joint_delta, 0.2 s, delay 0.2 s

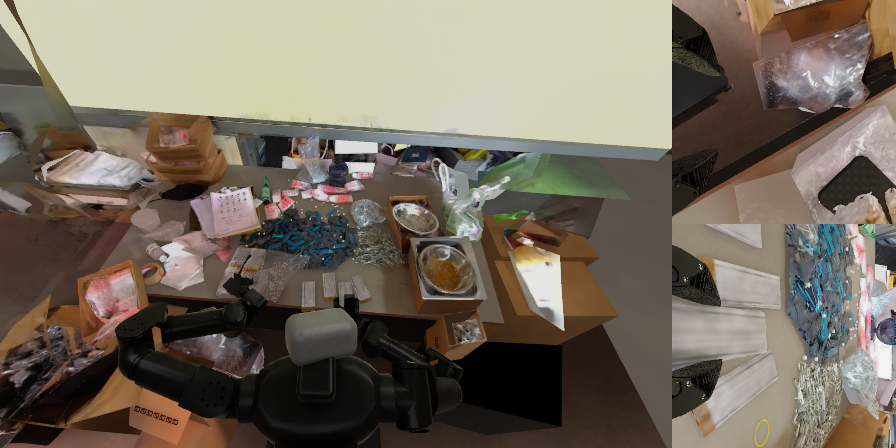R joints -17 -40 56 -122 -62 18 -64, 452 -97 47, 83 3 -56, 3 -100 -1, 57. L joints -97 73 -119 -143 154 -42 80, 339 291 110, 14 20 -97, 83 -56 0, 77. Camera -102 -27 1261, 64 -2 -77, 0 -100 2

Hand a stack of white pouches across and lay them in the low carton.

R382660658593564575667487 L500500500500500500500499
